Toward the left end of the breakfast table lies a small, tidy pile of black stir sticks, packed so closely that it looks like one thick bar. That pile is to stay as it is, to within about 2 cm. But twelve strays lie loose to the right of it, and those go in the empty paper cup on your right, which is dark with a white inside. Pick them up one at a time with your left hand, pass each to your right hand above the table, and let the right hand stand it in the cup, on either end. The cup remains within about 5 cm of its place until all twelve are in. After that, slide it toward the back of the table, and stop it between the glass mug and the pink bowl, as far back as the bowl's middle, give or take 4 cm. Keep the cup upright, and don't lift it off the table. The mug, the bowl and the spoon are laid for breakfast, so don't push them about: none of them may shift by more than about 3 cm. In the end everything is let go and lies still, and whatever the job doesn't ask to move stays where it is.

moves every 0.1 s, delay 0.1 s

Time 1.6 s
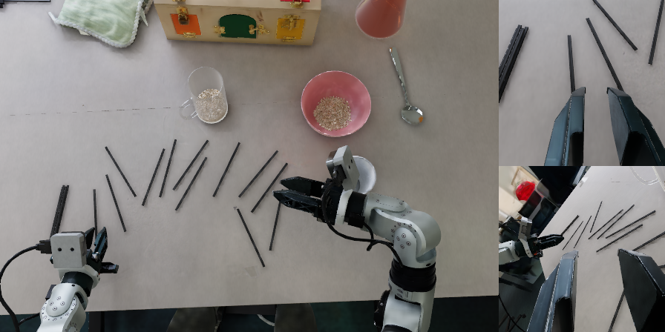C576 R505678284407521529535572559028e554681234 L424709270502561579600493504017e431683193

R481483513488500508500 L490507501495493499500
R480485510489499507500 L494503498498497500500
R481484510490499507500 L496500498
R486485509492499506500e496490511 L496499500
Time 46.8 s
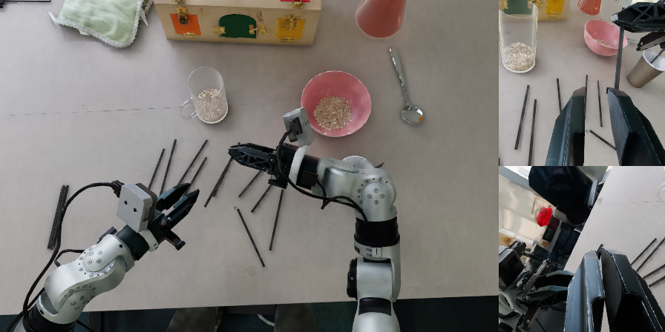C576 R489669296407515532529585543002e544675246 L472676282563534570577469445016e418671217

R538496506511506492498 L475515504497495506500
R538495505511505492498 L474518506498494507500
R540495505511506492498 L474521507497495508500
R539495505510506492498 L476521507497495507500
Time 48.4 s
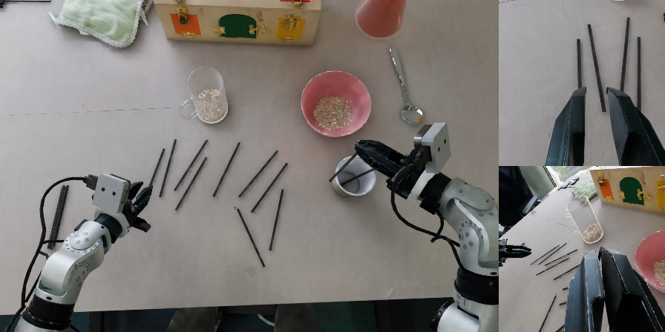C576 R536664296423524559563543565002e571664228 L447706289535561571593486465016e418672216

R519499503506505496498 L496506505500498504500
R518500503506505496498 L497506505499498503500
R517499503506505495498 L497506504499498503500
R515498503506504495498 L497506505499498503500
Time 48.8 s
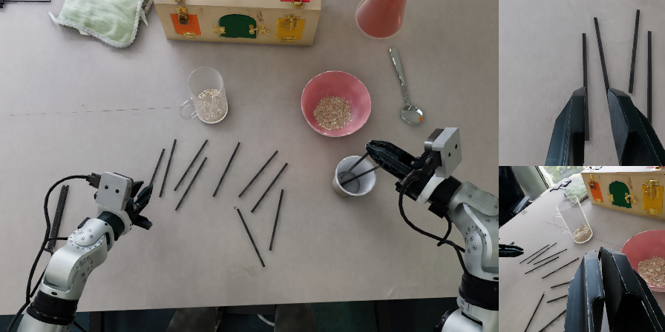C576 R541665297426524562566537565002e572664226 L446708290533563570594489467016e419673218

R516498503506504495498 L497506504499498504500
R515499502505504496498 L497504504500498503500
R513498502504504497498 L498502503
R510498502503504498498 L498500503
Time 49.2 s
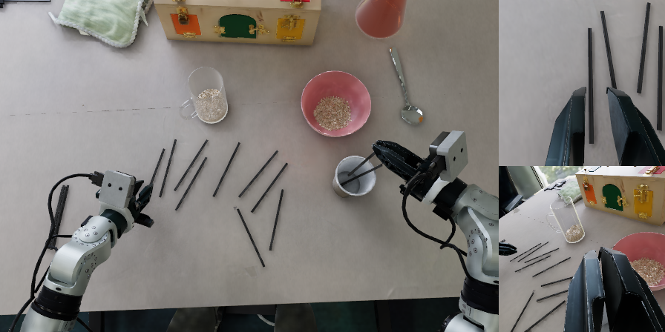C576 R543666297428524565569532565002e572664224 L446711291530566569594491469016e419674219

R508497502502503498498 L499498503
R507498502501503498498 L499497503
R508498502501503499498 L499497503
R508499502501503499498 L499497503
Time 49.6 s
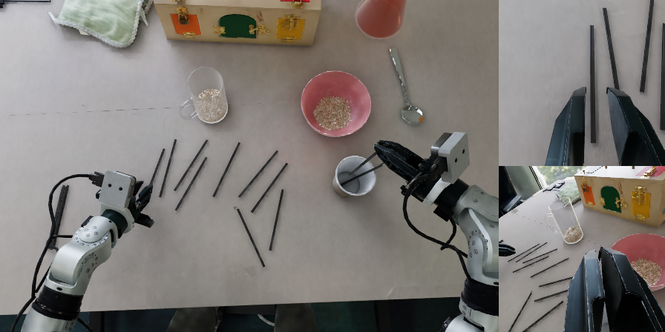C576 R544665297428523565569531565002e572664224 L445711291529566569595491469016e420674219

R506499502 L500497502
R504499501 L500498502
R502499501
hold
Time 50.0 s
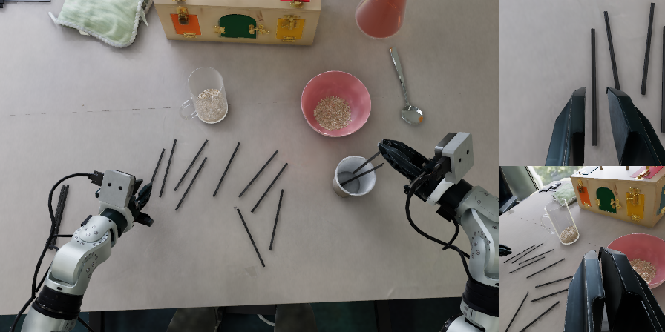C576 R545665297430523567571530564002e572664224 L445711292529565570595492469016e420674219

hold
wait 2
L501505501
L501510503
R499510499 L502516505
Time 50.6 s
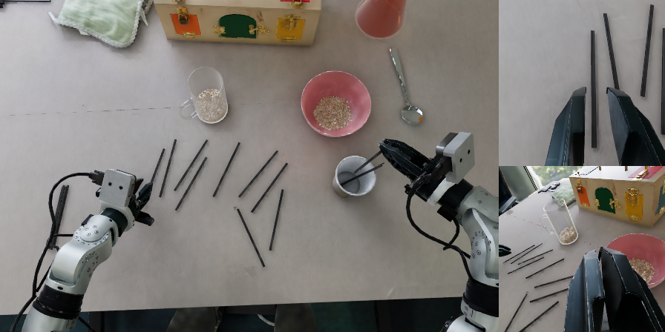C576 R545665297430523567571530564002e572665224 L445711292528565571595492469016e420674219

R498520498 L501519504
R496531498 L501518503
R494535497 L501516502
R493537497 L501511501
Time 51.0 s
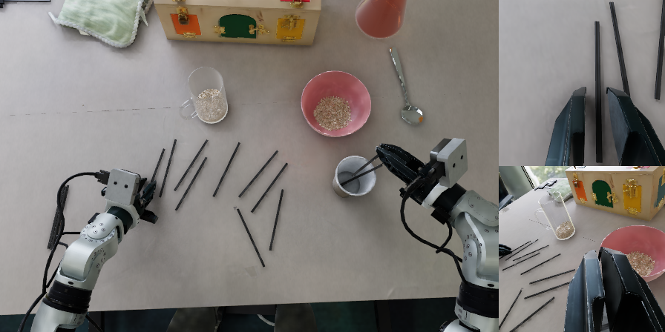C576 R545672297431523568572530563002e572668222 L446716294528565571595492470016e422677220

R494536497 L500511499
R495528498 L500510496497500501500
R496522497 L500510495496500501500
R497513498500498499514 L500510493495500501483
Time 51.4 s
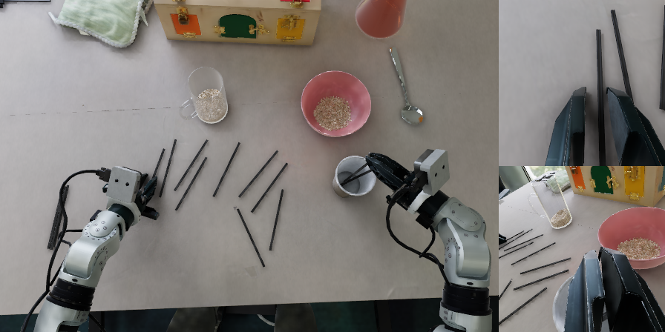C576 R544683296431523568572529563002e569673220 L446716296528562573595493469016e422677221

R496507498499498500511 L501510493496500500483
R496504498499499500508 L501510493496500500494
R496502498 L500510493496500500500
R496502498 L500510493496500500500
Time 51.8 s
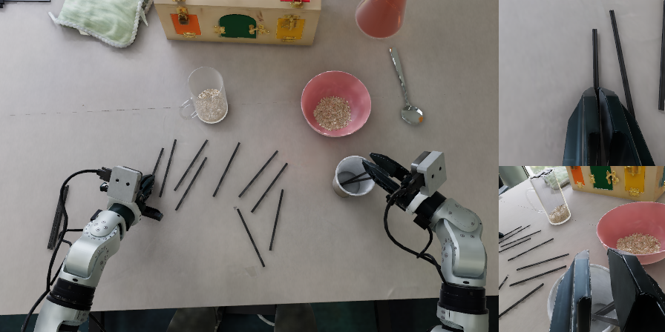C576 R544685296431524568572528563012e569674220 L446716296528562573595493469003e423678221

R497502498 L500510493496500500500
R496494498495497504500 L503501493497502497498
R495486498490495507500 L506492492499504495498
R484477497485493512515 L515478490502506491498
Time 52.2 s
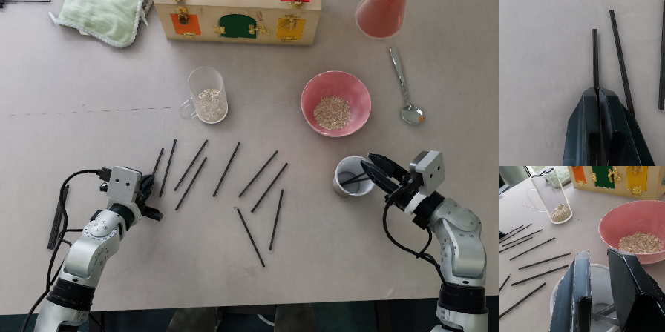C576 R543684296429525566571531564012e569673221 L446716295529563572595493469003e422677221

R475475496482493514515 L524465492505507488498
R466481495482492513509 L530457495508507488498
R464487494484493511500 L531458495508506489498
R467493494486494510500 L527464495506505491498
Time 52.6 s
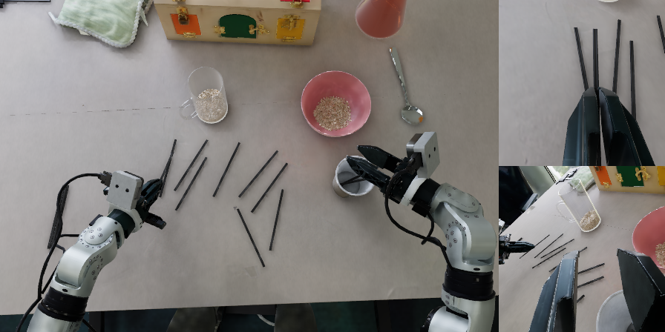C576 R535676296421524556560551562027e569669227 L453707292541556572591483461003e420676218

R465494494486494510500 L527466495506505491498
R464494495487493510500 L529466494506506491498
R466495495487494510500 L528468494506506491498
R466496495487494509500 L529468493505506491498
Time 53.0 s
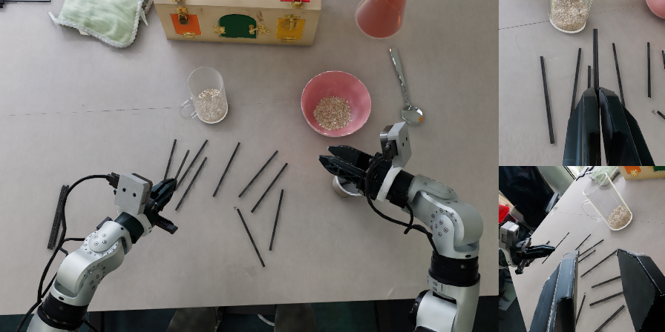C576 R523674296415522547549566557027e565670233 L462697289550548572587478455003e420675218

R465495495487494510500 L529466493505505491498
R467493496488494510500 L528468493505505491498
R470493496489494509500 L527470493505505491498
R472492496490494508500 L524474494504505492498
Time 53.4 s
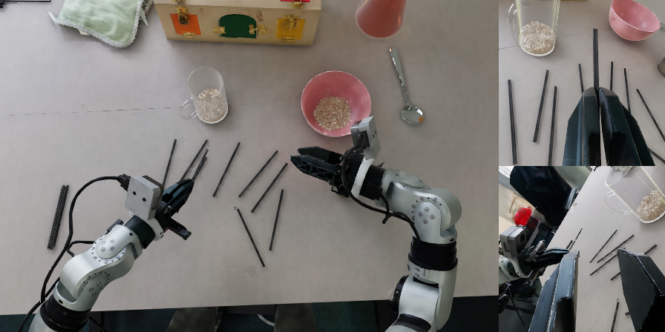C576 R512673295410519539538578549027e559673238 L471687287558539572582472449003e421676219

R475491496491495508500 L522476494504505493498
R479492497492496507500 L518481494503504494498
R485492497495497505500 L513486495502503495498
R487492497495496505500 L511488497502503495498
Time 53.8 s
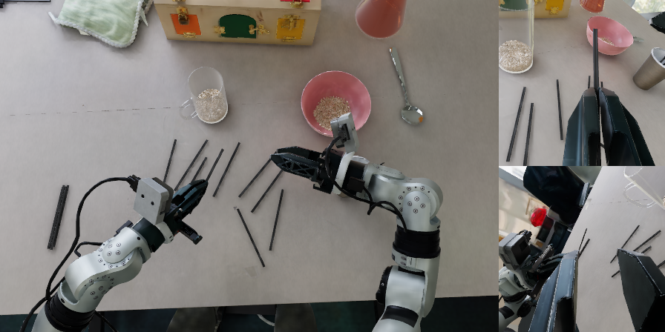C576 R504672295407516533530586542027e554673242 L477680285563532570577470445003e422677222

R489491497495496505500 L510489498502503495498
R489491497495496506500 L509489498502503495498
R490491497496496505500 L509490497502503495498
R490491497496496505500 L509490497502503495498
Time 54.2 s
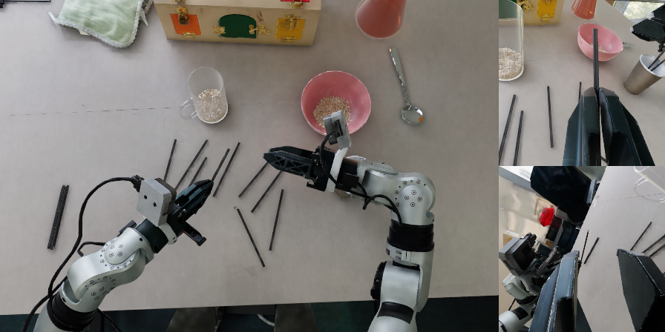C576 R501670295406514530525589537027e552673244 L480677285566529570575468442003e423677222

R490491497496496505500 L509489497502503495498
R490492497496497505500 L509490497502503496498
R493493497498497503500 L507493498501502496498
R495494497500498502500 L504496498500501497498
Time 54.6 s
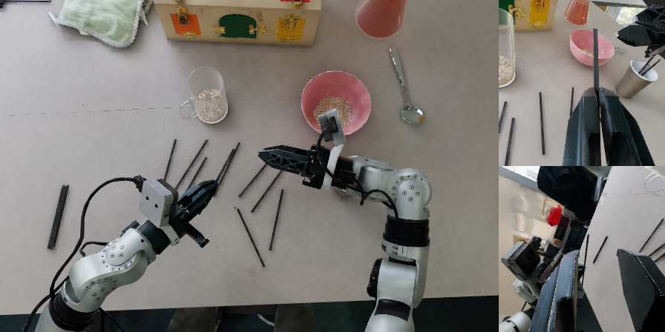C576 R499669294405511528521592533027e551672245 L482675284568525569573467440003e423678223

R496495498 L503497499
R497495498 L502498499
R497495498 L502498499
R497496498 L502498499
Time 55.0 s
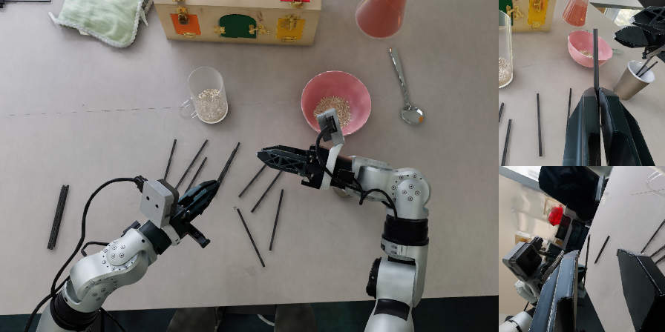C576 R499668294404511527520592533027e551672245 L482674284569524569572466440003e423678223

R497497499 L502498499
R498498499 L501499499
hold
hold
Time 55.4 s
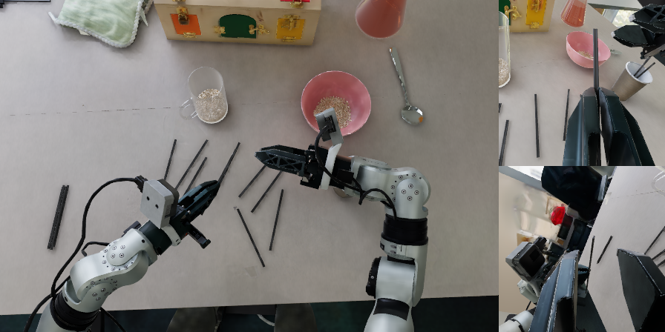C576 R498667294404510527519592534027e550672245 L482674284569524568571465440003e423678223

hold
hold
R486504498499500500500
R471507496
R474505496
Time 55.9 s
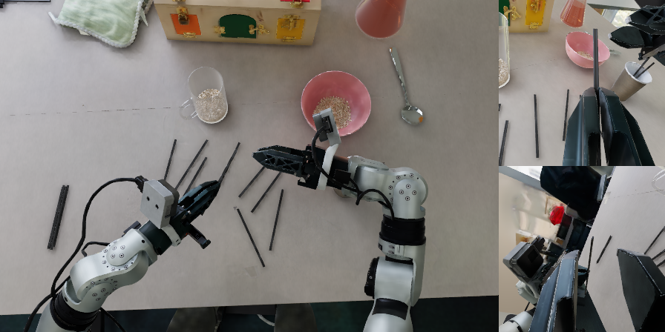C576 R495668294404510526519592534027e549673245 L483674284569523568571465439003e423678223

R479504500
R480505502
R484505501499500500473
R493504502500501499473
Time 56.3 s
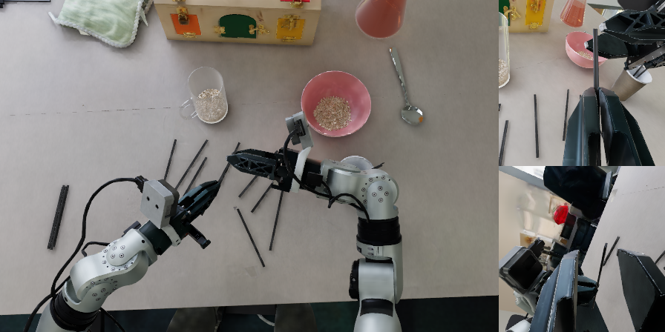C576 R487669293404508525517593533021e544676246 L483674284569523568571465439003e423678223

R499502502500501499485
hold
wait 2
R503500503503501498498 L497499498499499503515
R506500505506502496498 L493497496498497504515
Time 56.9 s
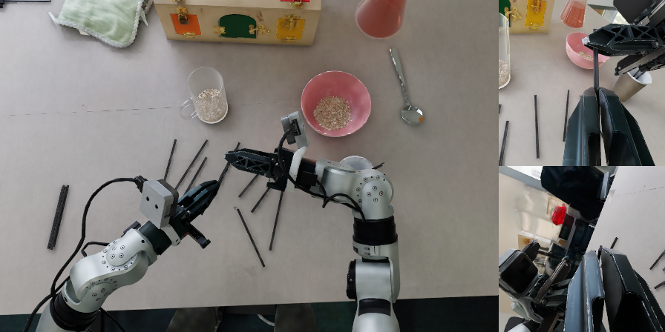C576 R486670293404509526518593533002e544676246 L482673284569523568572465440004e423677223

R517498509511505492498 L483501496496494507511
R526498511514506489498e513495499 L475503498495492507500
R536496510515507489498 L471512502494492508500
R541495508513506490498 L472516505495493507500
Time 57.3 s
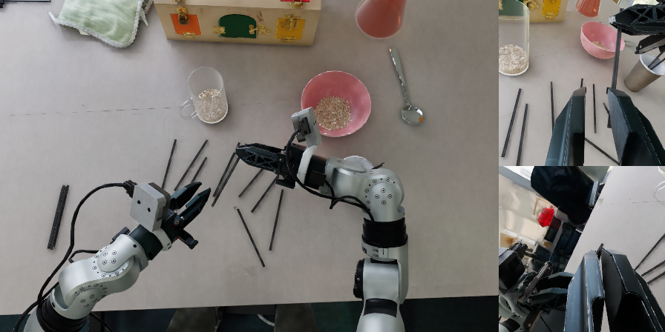C576 R491669296406514532528586543002e547675245 L476675283562533571578469446016e420674221

R538495506511506492498 L476516508496494506500
R537496504510505492498 L476519510497493507500
R539496504511506492498 L476522512497493508500
R538496504510506492498 L478522511497493507500
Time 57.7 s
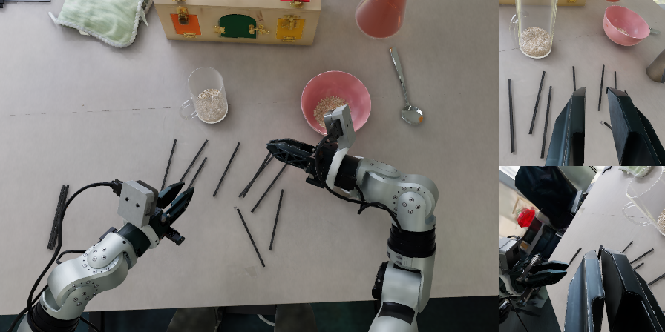C576 R504667297410519540539576552002e554672243 L469682284555542572584472453016e419672219

R538495503511506492498e526488486 L479524511496493507500
R541494503512506492498e527487484 L479527512496493507500
R538496503511506492498 L481525511496494507500
R536497503511505492498 L482525512497493508500
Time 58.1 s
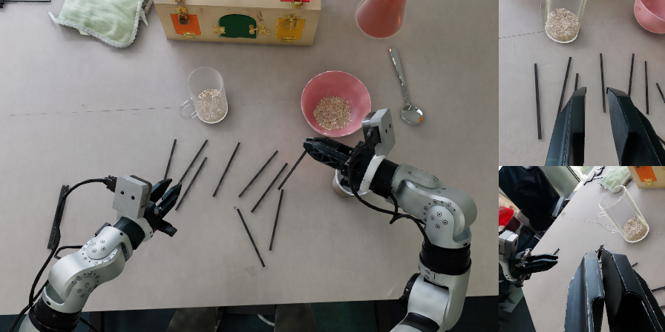C576 R517665297415522548550564558002e563668238 L462690288546550573589476460016e419673219

R540496503512506492498 L482526513497493508500
R540497503511507492498 L483524512497494507500
R537497502510506493498 L484522512497494507500
R534496503510506493498 L487519512498495506500
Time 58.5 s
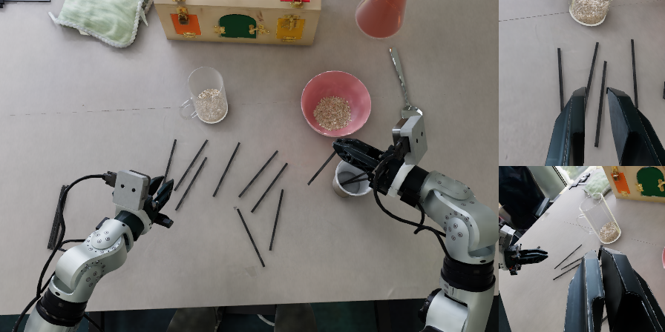C576 R529665297419523554557553563002e568666232 L457699291537557573593482467016e420675220

R533496503510506493498 L489518511498495506500
R528497503508505495498 L490515509499495505500
R523497503506505496498 L493510507499496504500
R520499503506505496498 L494507507500497504500
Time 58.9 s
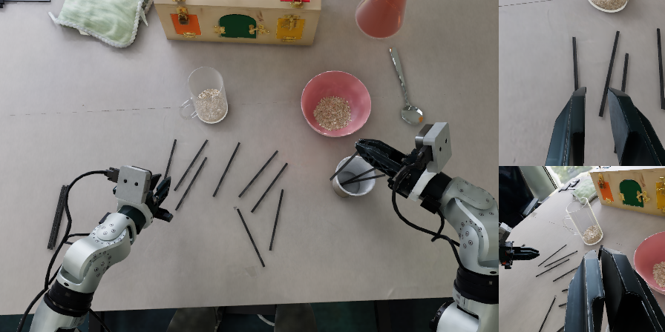C576 R537664297423523559563543565002e571664228 L455706293531561573595486472016e422676222

R519500502506505495498 L495505507500497504500
R518500502506505495498 L496506506499497504500
R517499502506505495498 L497505506499497504500
R516499502505505496498 L497505506500497504500
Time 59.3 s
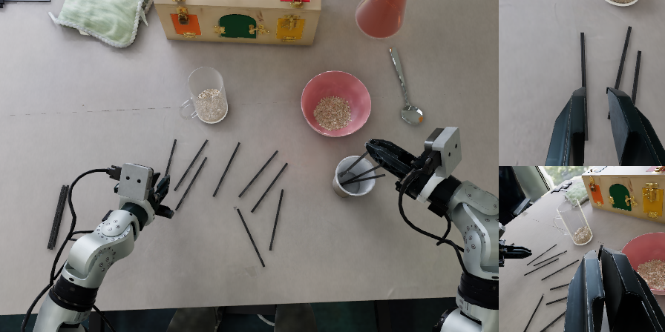C576 R541665297425523563566537565002e572664226 L454708295527564572596489475016e423677224

R517499502505505495498 L497505506500497504500
R515499502504504496498 L497503506500498503500
R512499501503503497498 L497500505
R510498501502503498498 L497499503
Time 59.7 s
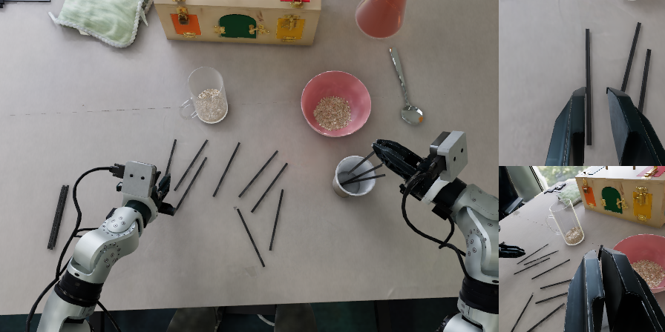C576 R543665297427522565568532566002e572665224 L454711296523566572597491477016e424678225

R509499501501503498498 L498498503
R509499501500503498498 L498498503
R508499501500503498498 L498497503
R506499501 L499497503
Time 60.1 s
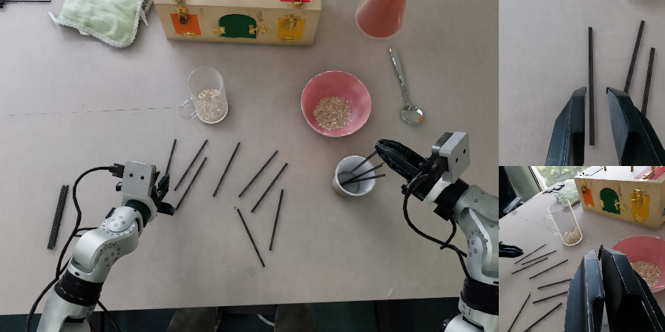C576 R544665297428522566569530565002e572665224 L453711296522566572597492477016e424678225

R504500501 L500498502
R503501501 L500498502
R502501501
hold
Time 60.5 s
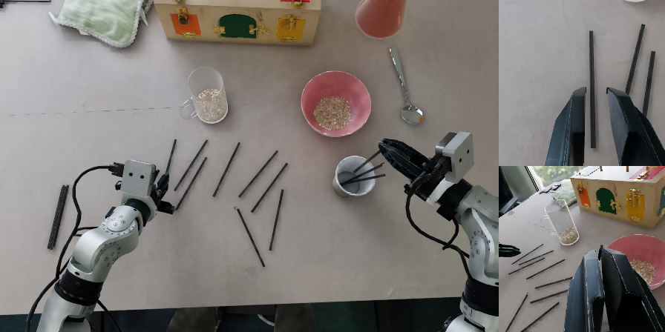C576 R545665297429523567571530564002e572664224 L453710297522565572597492477016e424678225

hold
hold
L500506501
L501511503
R499509499 L500516504
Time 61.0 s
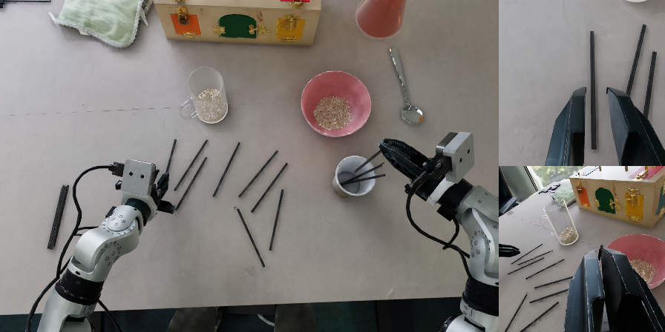C576 R545665297430523567571530564002e572665224 L453711297522566572597492478016e424678226

R498519498 L501518504500499500500
R495530498 L500517504
R493534497 L500515503
R493535497 L500510502
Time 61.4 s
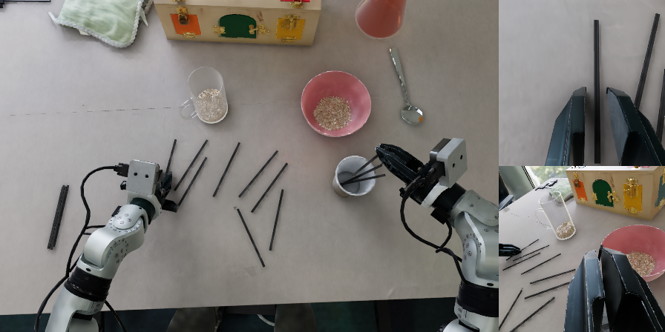C576 R545672297430523568572530563002e571668222 L453716299521565573597492479016e426680226

R494534497 L500511498
R495527498 L500511495497501501500
R496521498 L500511494497501501500
R496511499501499500514 L500511493496501501483
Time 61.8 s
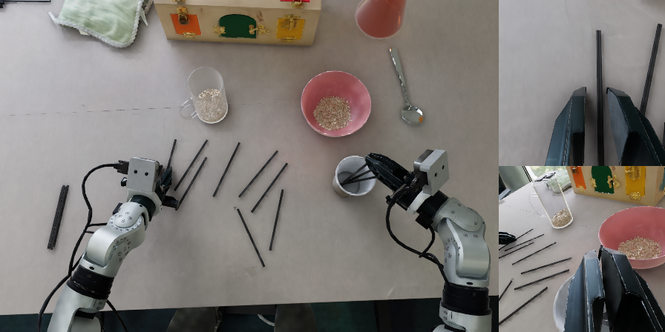C576 R544683296430523568572530563002e569673220 L453716300521562575598492479016e427681226

R496506499501499501511 L500511493496500501483
R497502498500499501508 L501511492495501501494
R497502498 L501510492496500501500
R497502498 L501510492495501501500
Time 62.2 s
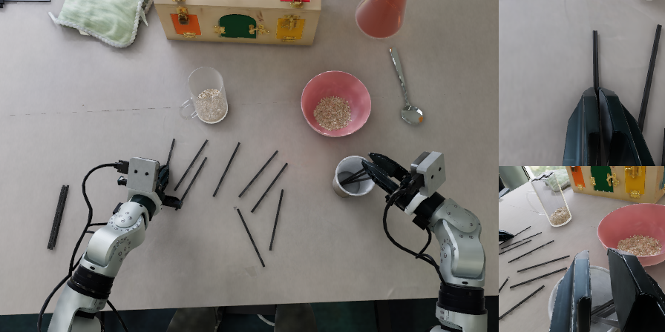C576 R544685296431523568572529563012e569674220 L453716301521562576597493479003e427681226

R497501499 L501510492496501501500
R496494498495497504500 L504502491497504497498
R494486498491495507500 L505493491500506495498
R485477498486493511515 L513479488502508492498
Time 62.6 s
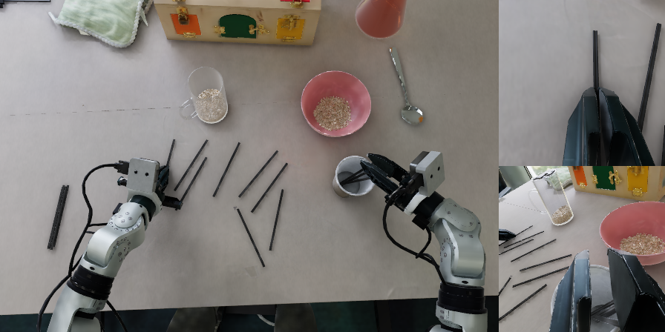C576 R543684296429523566570532564012e569673221 L453716300522562575597493477003e426680226

R477474497482492513515 L521466489506509489498
R468480495482492513509 L527456491508509488498
R466488494482493512500 L527456492509509489498
R469493494486494510500 L524463493507507491498
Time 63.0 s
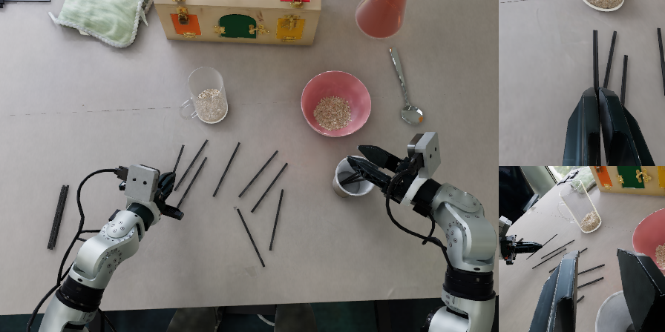C576 R535676296421523556559551562027e569669227 L459708295536557574593483467003e424678223

R467493495486494510500 L523465492507507491498
R465494496486494510500 L525465490506507491498
R466495496487494509500 L523468490506506492498
R467496495487494509500 L524467490506506491498
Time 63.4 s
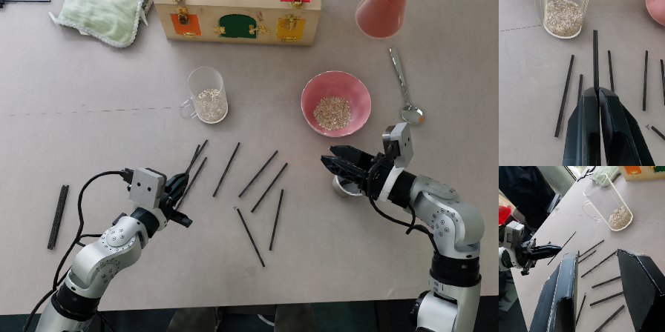C576 R524673295414521547548567557027e565670233 L467697292547548574588477459003e423678222

R466495495487493509500 L524466489506507491498
R468494496488493509500 L523469490506507491498
R471493496489494509500 L522470491506506492498
R473494496489495508500 L519472492505505493498
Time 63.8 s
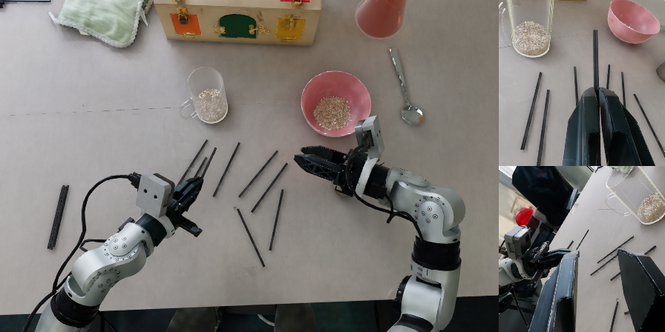C576 R513672295410518539537578550027e560672238 L475687288557539572582472451003e423677222

R475493496490495508500 L518474492505505493498
R480491497493496507500 L515479493504505494498
R485493497495496505500 L511484495503503495498
R488491498495496505500e497495506 L509485497503503495498
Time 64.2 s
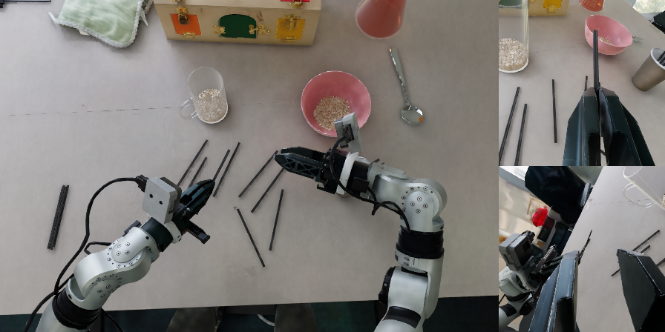C576 R506671294407515533529586542027e555673242 L480681286563533571578469445003e423678223

R489491498495496505500e498494506 L508486497503503495498
R489492498495496505500 L507487498503503495498
R490492498495497505500 L507487497503503495498
R490492497495497504500 L507488497503503495498
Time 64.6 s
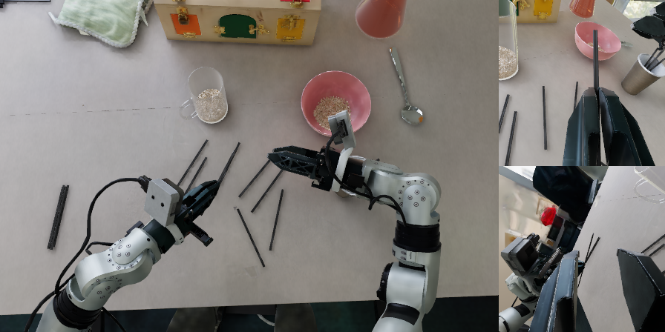C576 R503670295405513530524589538027e554671243 L482678285566529569575467442003e423678224

R490492497495496505500 L507488497503503495498
R491491497497496504500 L506489498503502496498
R493493498498497503500 L504491499502501497498
R495495497499498502500 L502493499502501497498
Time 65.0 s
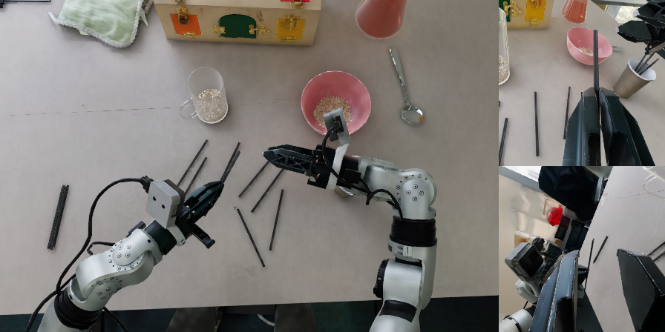C576 R501668295404511527520592534027e553671245 L484675284569525568572466440003e424678224

R495496497 L501495500
R496495497 L501495500
R496495498 L500496501
R497497499 L500497500
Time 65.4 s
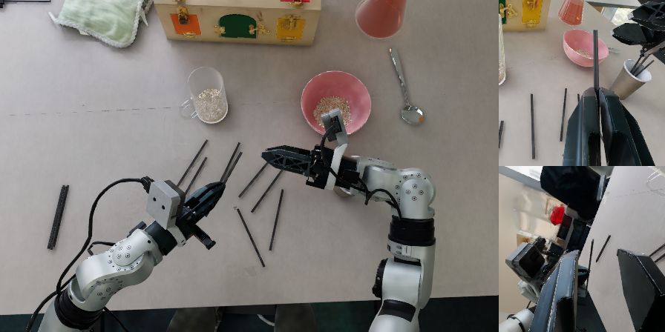C576 R500668294404510527519592533027e553671245 L484675284570524568571465439003e424678224

R498498499 L500497501
R499499499
hold
hold
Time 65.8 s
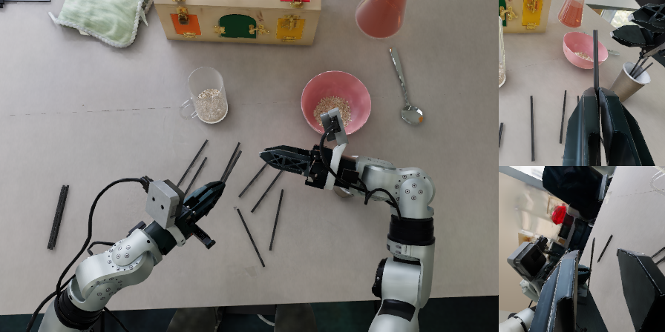C576 R500667294404509526518592534027e552671245 L484674284570523568571465439003e424678224

hold
R485503498
R471506497
R474505498
R479505501
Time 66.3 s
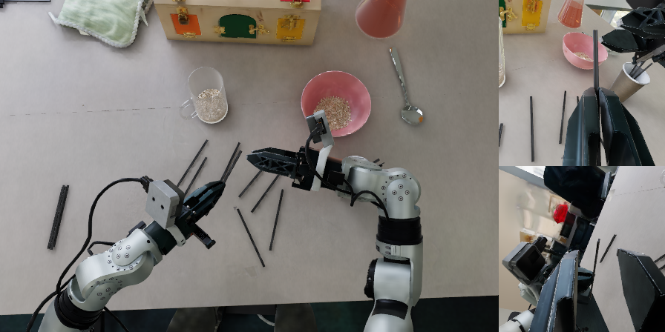C576 R494668293404509525517592534027e549673245 L484674284570523568571465439003e424678224

R479505502
R483505501501500499473
R493505502501501498473e491503501
R500503502501501498485e494502500
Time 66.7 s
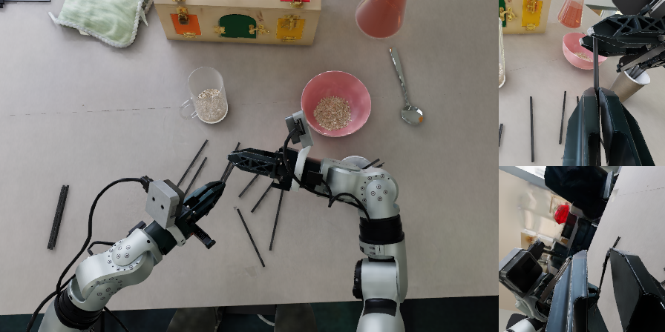C576 R487669293404509525517593534008e545675246 L484674284570522568571465439003e424678224

hold
hold
hold
R502500502503501498498 L496500497498500503515
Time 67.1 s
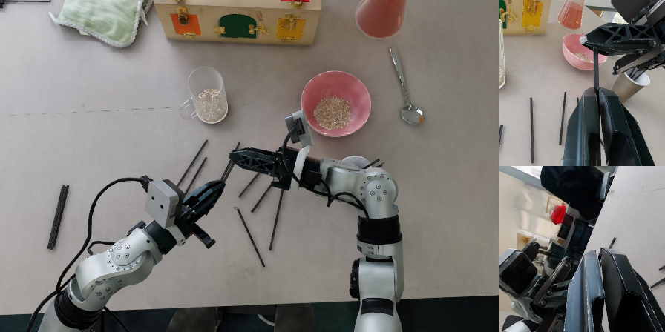C576 R487670294404510526518592534002e545675246 L484673284570522568571465439003e424678224

R505500505506502496498 L493498495497499505515
R516498509511505492498 L484501496496499508511
R527498513513508489498 L479504497496499508500
R535496511514508489498 L475514503496498509500
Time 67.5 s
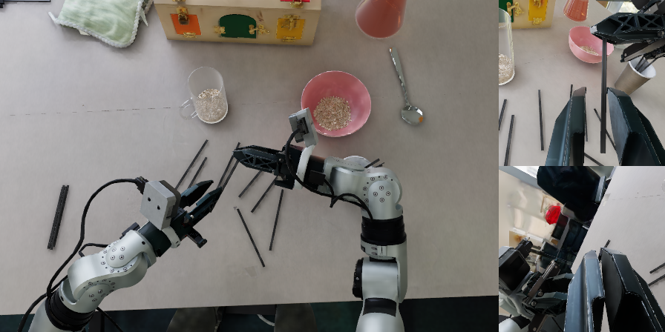C576 R490669295405512529524588541002e546674246 L481674283567529568574469440016e422675224

R540496509514507490498 L476520507496498508500
R535497506511506491498 L480519510497498507500
R535497505511506491498 L480522512497498508500
R538496505511506491498 L482525512496498509500
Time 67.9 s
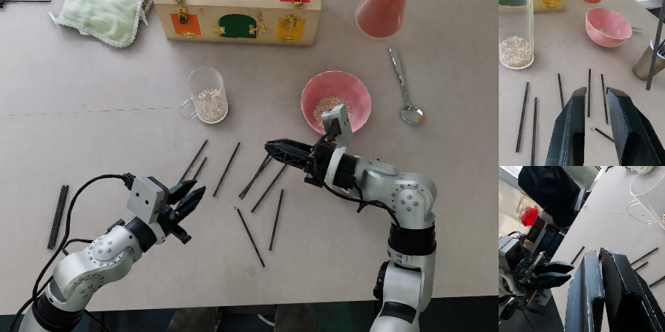C576 R502667297409518538536578551002e554671243 L474680285564538567577472442016e420673222

R537497505510506492498 L484523511497498508500
R537496505511507492498 L485524512497498508500
R539496504512507492498 L484526513497498509500
R537496505511507492498 L486523512498498508500
